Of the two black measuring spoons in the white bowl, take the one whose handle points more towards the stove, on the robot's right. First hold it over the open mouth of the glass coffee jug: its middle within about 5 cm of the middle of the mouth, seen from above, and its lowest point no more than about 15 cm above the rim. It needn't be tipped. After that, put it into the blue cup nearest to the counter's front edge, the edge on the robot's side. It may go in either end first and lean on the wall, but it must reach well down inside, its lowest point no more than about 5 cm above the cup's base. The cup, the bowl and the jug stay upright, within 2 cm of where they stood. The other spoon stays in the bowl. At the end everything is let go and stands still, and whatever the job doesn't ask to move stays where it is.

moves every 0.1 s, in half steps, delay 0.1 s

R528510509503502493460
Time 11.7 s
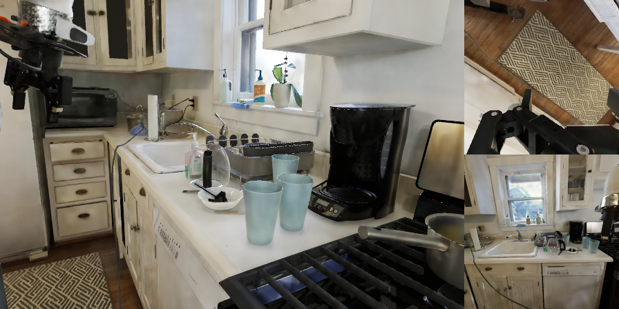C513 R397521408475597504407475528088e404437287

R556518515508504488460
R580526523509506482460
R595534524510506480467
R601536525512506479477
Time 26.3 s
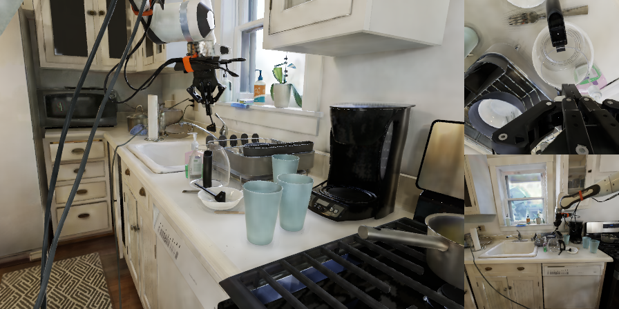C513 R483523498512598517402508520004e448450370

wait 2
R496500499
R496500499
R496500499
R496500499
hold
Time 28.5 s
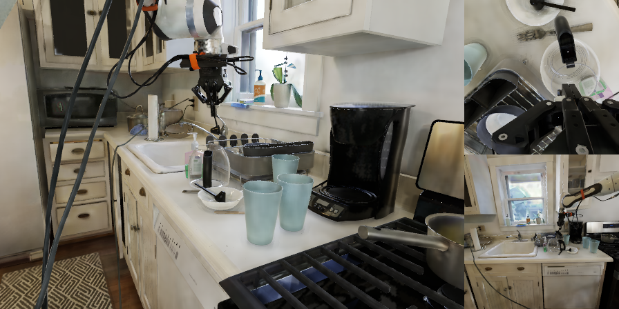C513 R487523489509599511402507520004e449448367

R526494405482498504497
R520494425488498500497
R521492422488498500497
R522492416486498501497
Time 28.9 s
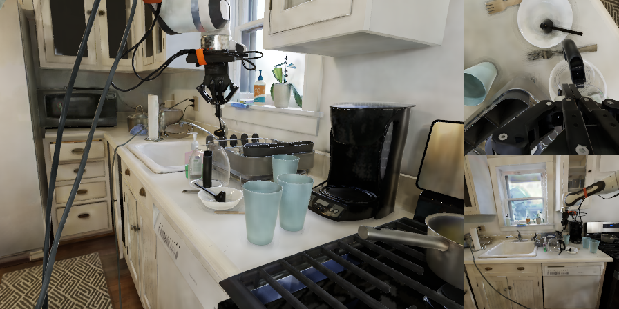C513 R492522479506600504402506519004e449446363

R526492405482500504497
R520492427488500500497
R524492424488500500497
R525494420486498501497
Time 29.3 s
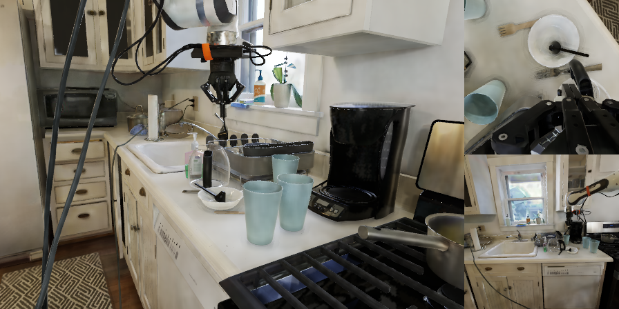C513 R495522468504600497402505519004e449443359

R528492407482498504497
R522492428488498500497
R526492425488500500497
R527492419486500501497
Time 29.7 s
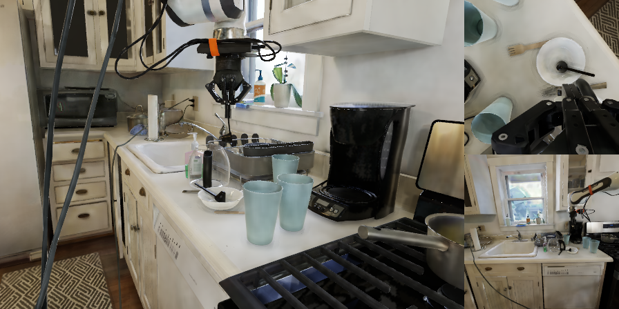C513 R499521458502599490402504518003e448441356

R532492406484500501497
R526490427488500500497
R528490425488500500497
R529490419486498503497
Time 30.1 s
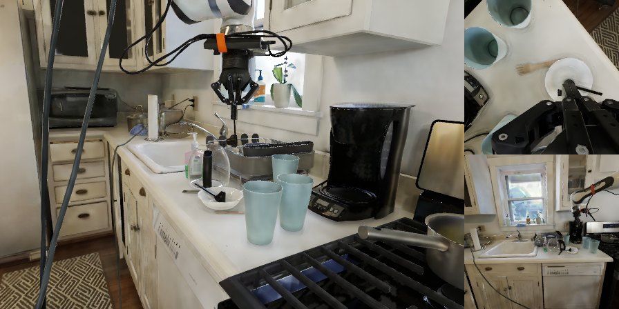C513 R503521447501599483402504519003e448440353

R533490408484498503497
R526492427488500500497
R526492425488500500497
R527490421486500501497
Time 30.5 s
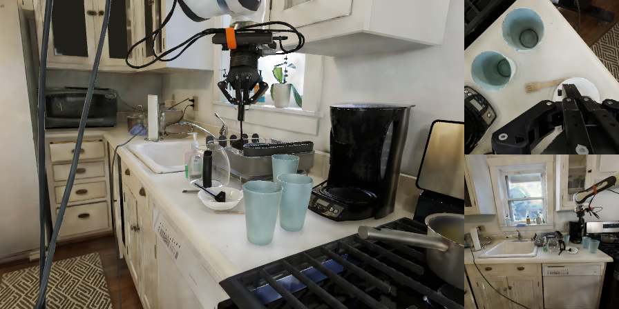C513 R507520436498597476402503518003e447439351

R533490408484498501497
R539494400484498501497
R541500400484498499497
R540504404484498499497
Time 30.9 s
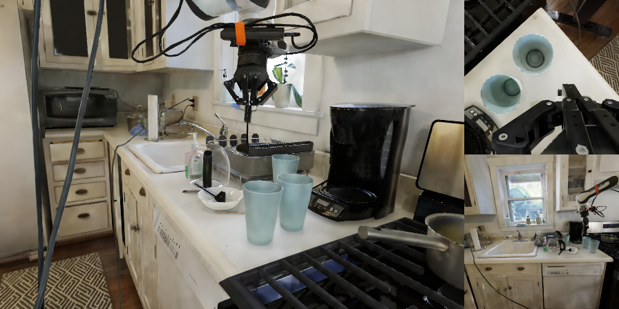C513 R511520424495595470402501518003e447438349

R531504429485498497497
R527508440487496496497
R524512448489496494497
R523512453491496494497
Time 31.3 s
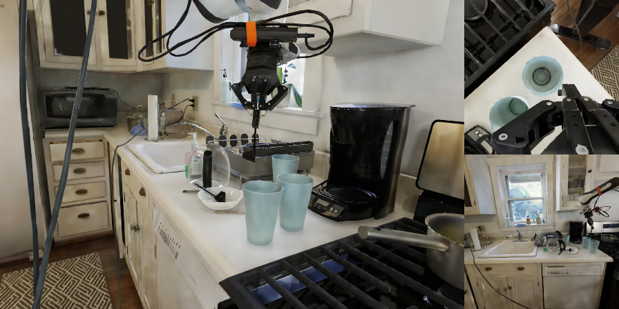C513 R515522415492593465402499519003e447438347

R524512455491496494497
R523508461493496493497
R522506467495496493497
R523504471495496493497
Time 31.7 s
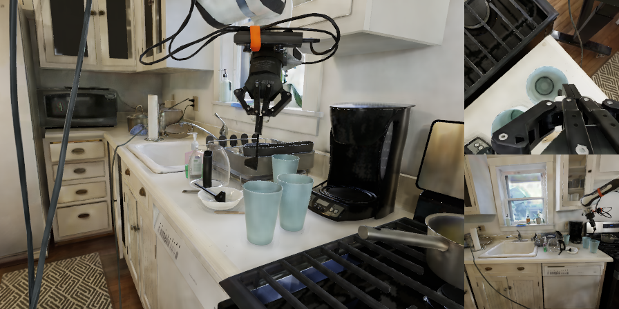C513 R516524410491592462402498519003e448438347

R523504473495496493497
R523504473494496491497
R524504475494496491497
R520502480496496493497
